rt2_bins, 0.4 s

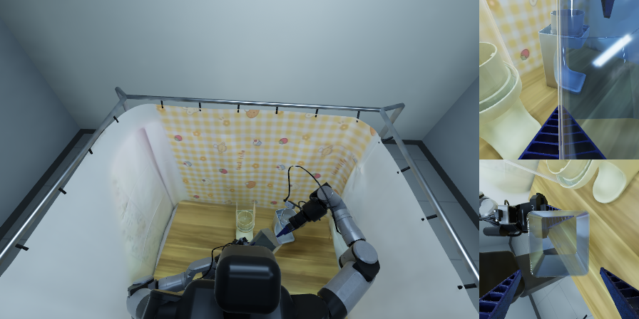R 353 -198 282, -29 72 -64, 44 -49 -75, 102. L 350 -71 162, 63 -72 -31, -75 -66 -1, 2. Camera -60 -7 1278, 66 2 -75, 4 -100 1

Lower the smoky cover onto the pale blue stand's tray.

0 124 140 118 128 128 126 0 128 128 128 128 128 128 255
